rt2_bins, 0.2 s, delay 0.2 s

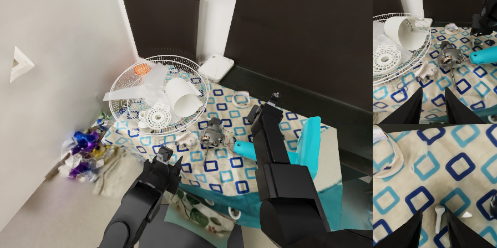R 582 -279 54, 41 -22 -89, -54 -84 -5, 34. L 379 57 178, 79 -40 -47, -45 -89 0, 30. Base. Camera 218 24 655, 50 0 -87, 0 -100 0

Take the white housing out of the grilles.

0 128 137 149 152 125 135 168 128 128 128 128 128 128 177 128 128 128
